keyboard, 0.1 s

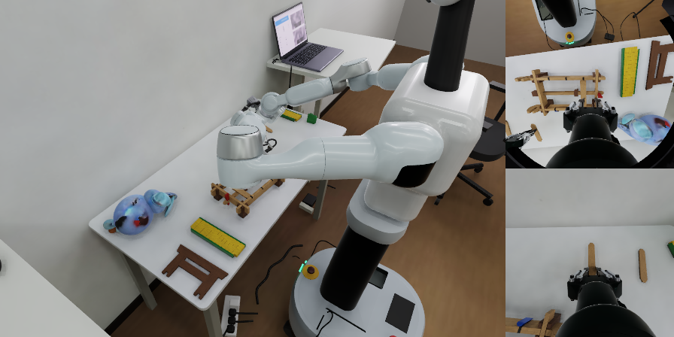R -42 913 1222, -40 87 29, 59 0 81, 23. L -64 835 844, -19 97 16, -66 -1 -75, 31. Camera 962, 0 67 74, 100 0 0

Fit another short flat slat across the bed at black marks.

R> d3 r5 s12 q1 x23 L> d2 s13
